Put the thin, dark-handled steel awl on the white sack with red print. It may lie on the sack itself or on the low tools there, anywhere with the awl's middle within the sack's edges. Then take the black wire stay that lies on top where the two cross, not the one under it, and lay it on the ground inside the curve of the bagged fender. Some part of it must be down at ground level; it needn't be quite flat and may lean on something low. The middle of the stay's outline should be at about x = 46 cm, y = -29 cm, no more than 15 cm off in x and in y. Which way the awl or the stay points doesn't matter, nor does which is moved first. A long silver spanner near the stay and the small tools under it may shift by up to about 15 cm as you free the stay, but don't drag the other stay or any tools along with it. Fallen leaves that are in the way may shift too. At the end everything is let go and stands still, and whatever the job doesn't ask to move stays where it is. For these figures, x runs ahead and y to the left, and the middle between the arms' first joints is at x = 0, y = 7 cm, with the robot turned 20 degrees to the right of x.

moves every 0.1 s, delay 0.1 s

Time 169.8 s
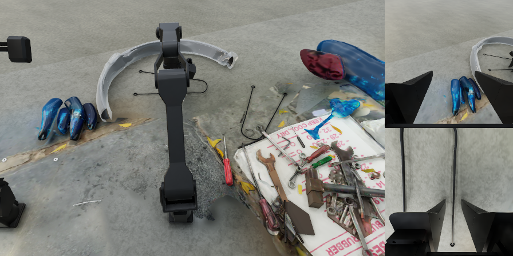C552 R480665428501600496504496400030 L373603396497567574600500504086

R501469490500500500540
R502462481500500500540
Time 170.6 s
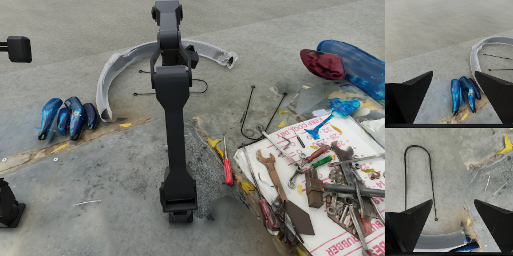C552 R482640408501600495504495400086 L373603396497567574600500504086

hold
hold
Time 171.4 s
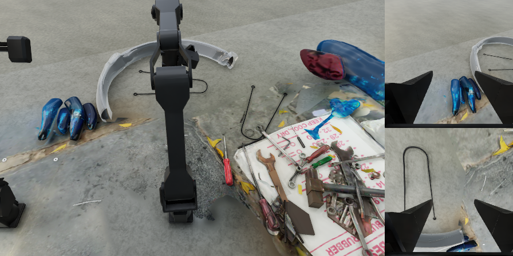C552 R482640408501600495504495400086 L373603396497567574600500504086

hold
hold
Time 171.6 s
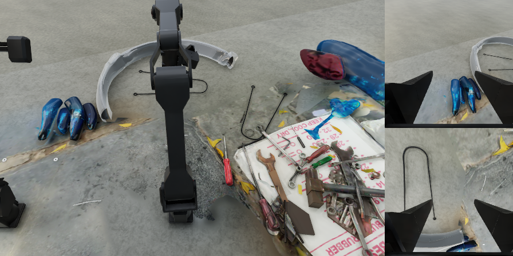C552 R482640408501600495504495400086 L373603396497567574600500504086

hold
hold
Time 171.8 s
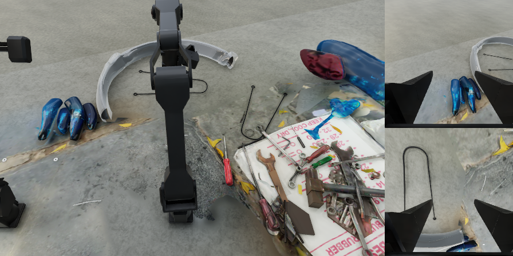C552 R482640408501600495504495400086 L373603396497567574600500504086

hold
hold
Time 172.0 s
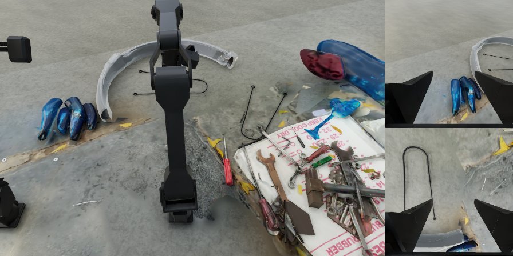C552 R482640408501600495504495400086 L373603396497567574600500504086

done
